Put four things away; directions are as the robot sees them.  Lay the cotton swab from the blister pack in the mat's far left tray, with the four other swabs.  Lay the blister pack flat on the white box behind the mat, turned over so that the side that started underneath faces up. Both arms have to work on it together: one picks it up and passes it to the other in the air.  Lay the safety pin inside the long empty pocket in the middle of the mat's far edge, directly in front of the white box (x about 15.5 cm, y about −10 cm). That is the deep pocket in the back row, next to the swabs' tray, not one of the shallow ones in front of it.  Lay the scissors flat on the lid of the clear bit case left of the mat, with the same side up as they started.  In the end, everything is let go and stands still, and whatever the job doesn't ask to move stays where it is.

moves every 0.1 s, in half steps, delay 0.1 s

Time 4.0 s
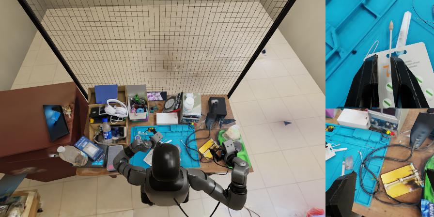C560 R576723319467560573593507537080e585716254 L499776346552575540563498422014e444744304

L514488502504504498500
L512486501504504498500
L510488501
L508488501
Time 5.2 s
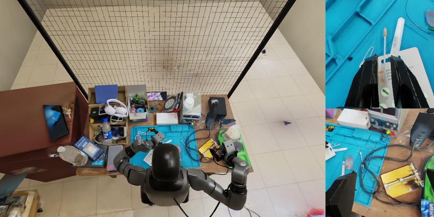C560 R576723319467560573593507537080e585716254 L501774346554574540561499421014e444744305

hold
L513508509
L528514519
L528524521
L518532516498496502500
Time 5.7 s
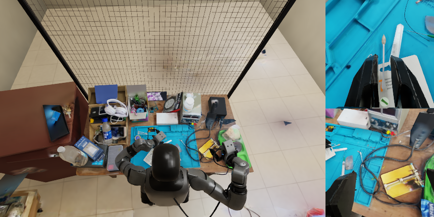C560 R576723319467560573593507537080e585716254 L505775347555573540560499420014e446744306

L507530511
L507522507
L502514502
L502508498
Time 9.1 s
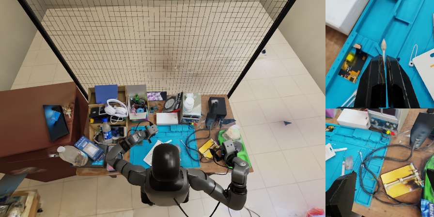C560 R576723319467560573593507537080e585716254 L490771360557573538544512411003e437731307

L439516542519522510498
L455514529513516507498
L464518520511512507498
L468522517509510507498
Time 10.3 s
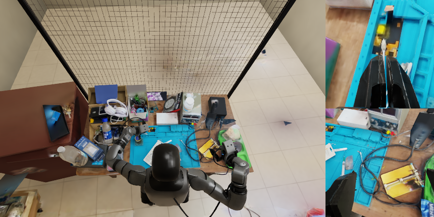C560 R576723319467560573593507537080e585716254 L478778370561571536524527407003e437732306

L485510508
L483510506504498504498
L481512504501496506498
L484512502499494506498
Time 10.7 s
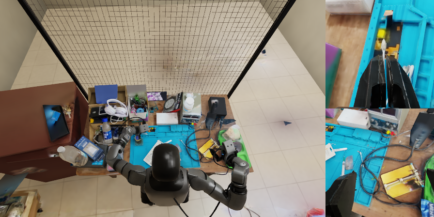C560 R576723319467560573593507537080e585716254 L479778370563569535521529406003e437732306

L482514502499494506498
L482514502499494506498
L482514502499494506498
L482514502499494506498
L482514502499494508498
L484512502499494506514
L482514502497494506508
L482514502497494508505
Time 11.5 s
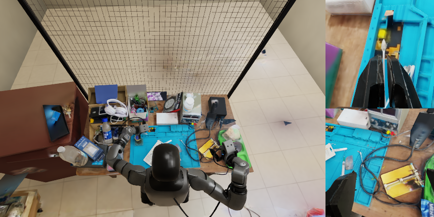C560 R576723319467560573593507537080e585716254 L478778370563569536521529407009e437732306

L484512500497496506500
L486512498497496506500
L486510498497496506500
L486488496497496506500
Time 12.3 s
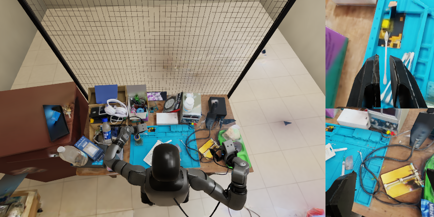C560 R576723319467560573593507537080e585716254 L474774369558573537523529407011e435729305

L507470495
L508486501
L504488502
L504488502
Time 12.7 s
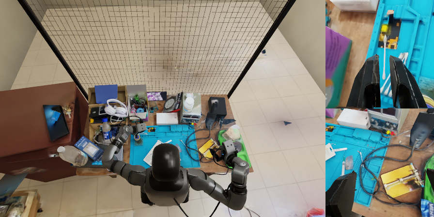C560 R576723319467560573593507537080e585716254 L473770368559573536523528407011e433726303

L502490502
L502492502
L500494502
hold
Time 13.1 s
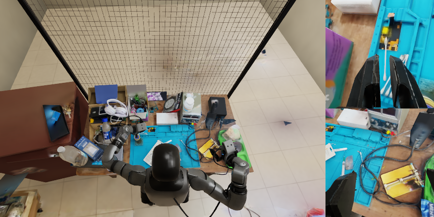C560 R576723319467560573593507537080e585716254 L474769368559572536523529407011e433726303

hold
hold
hold
R488506521510486501460 L496490496516506504519
R473512541518474502460 L495478489529512509519
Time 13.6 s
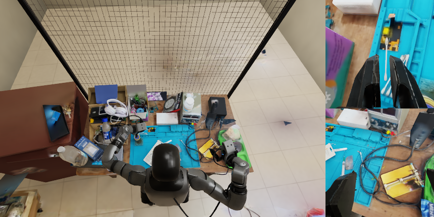C560 R575723320466560573592507537074e585717254 L474768368559571537523529407015e433725303

R464520552524466499461 L493468487541518512512
R460526550527464495480 L495466487543522515500
R459530546527466489492 L493466487543522515500
R455530543530466485500 L491468487543520515500
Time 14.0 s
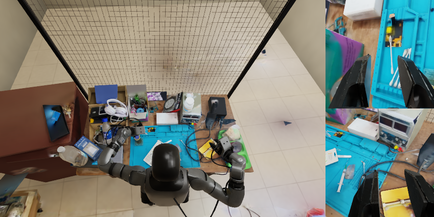C560 R570726328453549574584500554029e586722257 L472763366558567546512549414030e430721297

R453528539530468481500 L489468489543520513500
R452528535532468479500 L489470489543520513500
R452528531533470477500 L485470490543522513500
R451528529533472475500 L483472488543520515500
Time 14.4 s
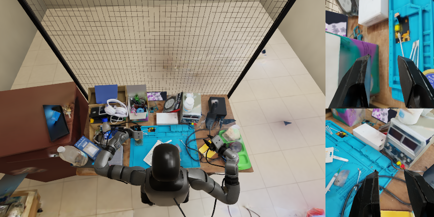C560 R563730334445540573573481566028e584729260 L469756364559559556499570428030e428716292

R451528525535474476500 L479474490543520515500
R451526523535476474500 L473478491543518515500
R454526519535476474500 L473480491541518514500
R454526517535476472500 L471480489540518516500
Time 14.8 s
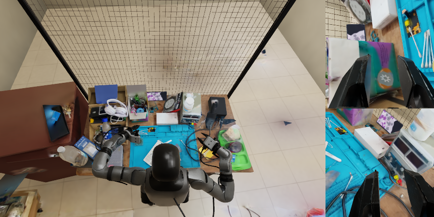C560 R556736339440533572560459569028e582736262 L467750362561548563485585450030e427712289

R454524515537476474500 L469482489540518516500
R452524513537476474500 L469484491538518516500
R453524511537476474500 L467486490538516516500
R451524509537476474500 L463486490538516516500
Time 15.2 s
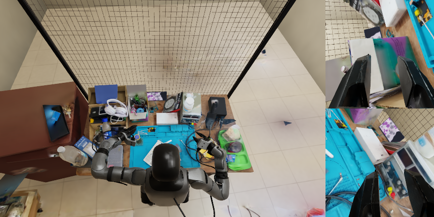C560 R550741342436528571544437564028e579741265 L463745360565536567474593475030e427709288

R451524507537474476500 L461488490538516516500
R449524505537472476500 L461490492538516516500
R447526502537470478500 L461492492538516518500
R445526502535468478500 L461492490538516518500
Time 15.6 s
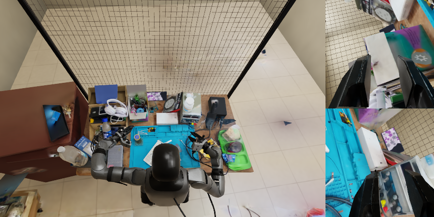C560 R544746344431524568525420554028e576745269 L459741358570525567465594502030e427709288

R446526498532466479500 L470500495525508513500
R448526496528464479500 L480506496509502507500e496514496
R451528493526462481500 L488510497e498512496
R451526493524460479500 L490502501
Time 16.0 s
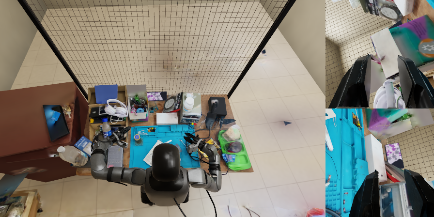C560 R537752345422522559505409542028e575748276 L456740356573520566461591516030e427710288

R453526489520458478500 L493496505
R453526489518458478500 L492506501
R457526485517458478500 L492512497
R459526486514458479500 L494510497
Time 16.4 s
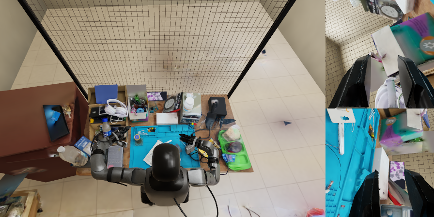C560 R530758344414528543485406530028e574748285 L455740357573519566460590518030e427711287

R460526484512456479500 L498506498
R462526484512456479500
R464526480511456477500
R466526480509456477500
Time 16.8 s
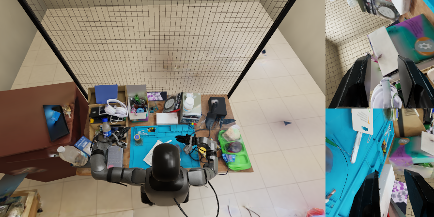C560 R525763343410538524466408518028e572746295 L454741356572521566460590516030e427711287

R468524480509456477500
R468524478506456479500e490470553
R478514483506470485500e501474532
R484516484504474484500
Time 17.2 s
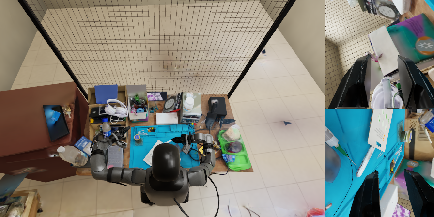C560 R521768340413549505451413505028e569743304 L454741356572520566460590516030e427711287

R479510488503474488500
R479506490505472487500
R485504490503480490500e498478522
R489502493505484492500e504478519
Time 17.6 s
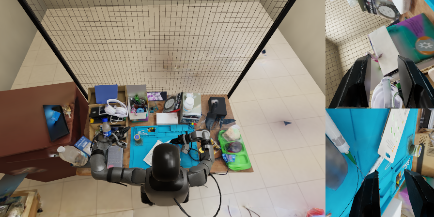C560 R519771338417556493444417498028e568740308 L454741356572520566460590516030e427711287

R487502495505484492500
R483500494505482492500
R485500494505482492500
R487500493505482492500
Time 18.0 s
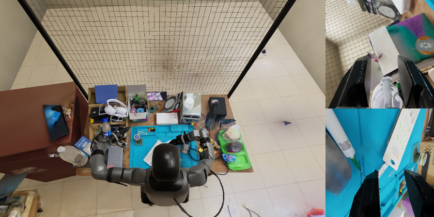C560 R518773337421561488440421494028e568737311 L454741356572520566460590516030e427711287

R488498497505484494500e498474520
R490492499504488498500e504476517
R494494501504494498500
R488490499504494502500
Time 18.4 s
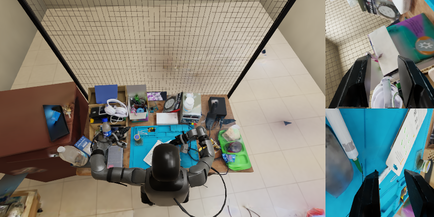C560 R518774336425564483437423490028e568735313 L454741356572520566460590516030e427711287

R490486503504496502500
R490486503504496504500
R492486503
R496492502
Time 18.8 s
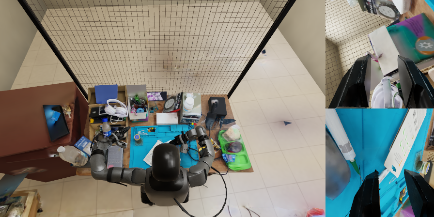C560 R517774336425563482438423489028e567734313 L454741356572520566460590516030e427711287

R498496502
hold
hold
hold
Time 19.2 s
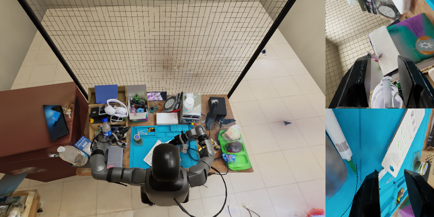C560 R517773336425563482438423487028e567734313 L454741356572520566460590516030e427711287

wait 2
R494514501
R490530501
R488536499
R488536497
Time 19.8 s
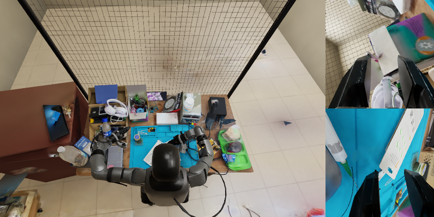C560 R515775336424562482439422487028e566735314 L454741356572520566460590516030e427711287

R482522496e502500500
R479514494e502496500
R477508489
R475508489
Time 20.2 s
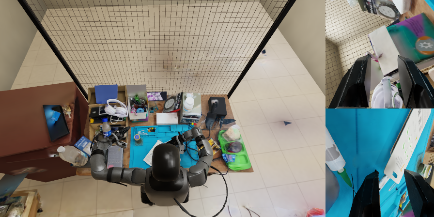C560 R512777336424563483439422487028e565736314 L454741356572520566460590516030e427711287

R485508490498500498472
R495508493498500498472
R499502494498500500485
R504510496500500496491
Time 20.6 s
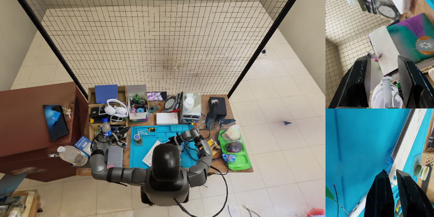C560 R508777335423562483440421487010e565736314 L454741356572520566460590516030e427711287

R504508496500500496491
R504510496500500496491
R504480496495500511492
R504450496491500527492
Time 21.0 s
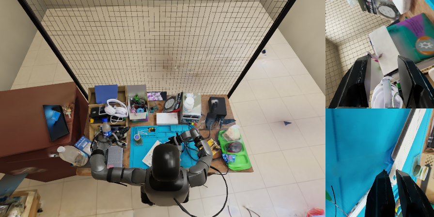C560 R508777335423561483440421487009e565736314 L454741356572520566460590516030e427711287

R504426498489500541492e522474502
R502416500491500543494e522472504
R498414500491500545500
R492410497489498549500
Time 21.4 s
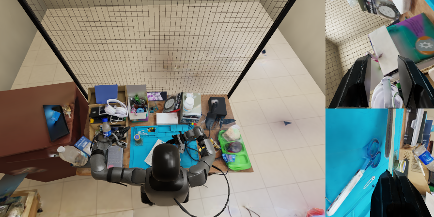C560 R509766335412543481457410492002e568733314 L454741356572520566460590516030e427711287

R494434499492500535500
R499462506498502520500
R497480506501502510500
R498484504501500508499
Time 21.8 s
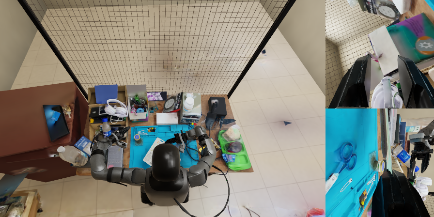C560 R508758334406528479472404496001e569732314 L454741356572520566460590516030e427711287

R498490502
R498490502
R498490504
R498494502
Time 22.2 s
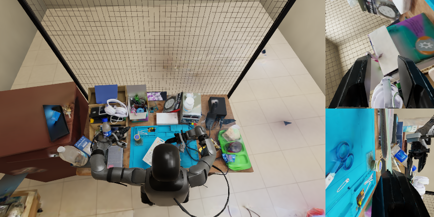C560 R508758334406526479474403496001e569732314 L454741356572520566460590516030e427711287

hold
hold
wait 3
R502488502499508512499
R501476506495514524499
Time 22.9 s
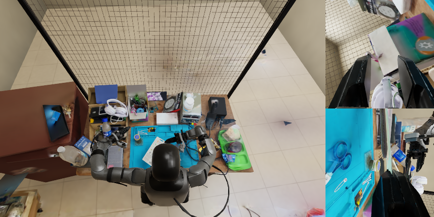C560 R508757335405525479475403496001e569733313 L454741356572520566460590516030e427711287

R501464508494518534499
R501460510496518536499
R503460512496518538499e516508480
R505460513496518538499e514506479
